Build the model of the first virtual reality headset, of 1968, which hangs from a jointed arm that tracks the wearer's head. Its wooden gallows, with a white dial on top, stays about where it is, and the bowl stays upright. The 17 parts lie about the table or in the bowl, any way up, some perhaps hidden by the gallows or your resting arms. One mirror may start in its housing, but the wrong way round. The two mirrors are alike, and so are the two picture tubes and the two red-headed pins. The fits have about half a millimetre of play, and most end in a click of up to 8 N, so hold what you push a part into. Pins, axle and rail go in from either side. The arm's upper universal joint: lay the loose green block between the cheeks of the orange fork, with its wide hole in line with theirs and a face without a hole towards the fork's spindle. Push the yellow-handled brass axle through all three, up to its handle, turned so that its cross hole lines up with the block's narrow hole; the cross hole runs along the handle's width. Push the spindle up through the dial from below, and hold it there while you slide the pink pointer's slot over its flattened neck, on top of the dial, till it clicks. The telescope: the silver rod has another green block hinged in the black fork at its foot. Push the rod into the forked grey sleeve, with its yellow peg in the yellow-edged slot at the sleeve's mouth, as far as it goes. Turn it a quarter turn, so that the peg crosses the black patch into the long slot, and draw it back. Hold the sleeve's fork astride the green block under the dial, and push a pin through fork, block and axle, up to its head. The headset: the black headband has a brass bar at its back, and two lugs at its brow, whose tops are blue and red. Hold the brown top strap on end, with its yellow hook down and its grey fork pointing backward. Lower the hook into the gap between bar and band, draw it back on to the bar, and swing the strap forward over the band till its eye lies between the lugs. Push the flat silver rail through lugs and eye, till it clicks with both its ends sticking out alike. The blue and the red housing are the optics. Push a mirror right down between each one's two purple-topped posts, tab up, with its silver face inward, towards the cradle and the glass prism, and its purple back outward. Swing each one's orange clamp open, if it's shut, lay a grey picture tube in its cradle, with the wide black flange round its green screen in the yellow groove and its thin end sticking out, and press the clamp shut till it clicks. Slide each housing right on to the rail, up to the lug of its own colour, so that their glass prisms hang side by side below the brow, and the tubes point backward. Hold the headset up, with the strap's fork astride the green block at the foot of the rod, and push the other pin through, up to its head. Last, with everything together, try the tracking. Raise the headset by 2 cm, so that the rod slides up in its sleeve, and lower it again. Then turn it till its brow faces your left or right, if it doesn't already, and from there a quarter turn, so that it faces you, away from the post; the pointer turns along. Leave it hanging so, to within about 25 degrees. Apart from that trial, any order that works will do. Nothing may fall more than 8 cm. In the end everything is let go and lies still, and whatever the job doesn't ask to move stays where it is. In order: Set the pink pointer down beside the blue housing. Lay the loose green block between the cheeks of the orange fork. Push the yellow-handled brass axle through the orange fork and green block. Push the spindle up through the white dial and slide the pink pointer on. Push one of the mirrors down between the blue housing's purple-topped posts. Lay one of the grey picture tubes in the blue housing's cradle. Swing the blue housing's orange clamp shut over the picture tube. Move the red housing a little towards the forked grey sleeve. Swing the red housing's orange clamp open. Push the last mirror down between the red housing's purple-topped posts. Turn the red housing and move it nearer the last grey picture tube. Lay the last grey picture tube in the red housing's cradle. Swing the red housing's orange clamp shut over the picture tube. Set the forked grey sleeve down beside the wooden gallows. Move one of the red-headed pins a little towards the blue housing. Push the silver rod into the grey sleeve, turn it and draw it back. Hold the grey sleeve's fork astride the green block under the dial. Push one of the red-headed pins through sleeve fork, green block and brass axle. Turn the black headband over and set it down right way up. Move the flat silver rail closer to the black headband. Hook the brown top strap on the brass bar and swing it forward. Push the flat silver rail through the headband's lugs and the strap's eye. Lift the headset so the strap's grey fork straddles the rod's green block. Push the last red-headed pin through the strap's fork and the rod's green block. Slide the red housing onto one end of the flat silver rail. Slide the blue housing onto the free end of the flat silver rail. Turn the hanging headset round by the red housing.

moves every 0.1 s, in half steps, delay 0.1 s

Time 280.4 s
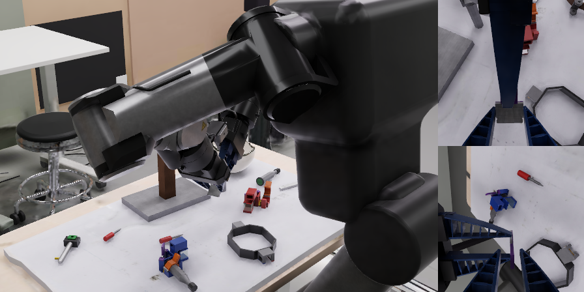C523 R499661565468564430526577559022e581599597 L498664562526577558591500458029e457589464

hold
hold
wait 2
R502500500500500500478
R500500500500500500478
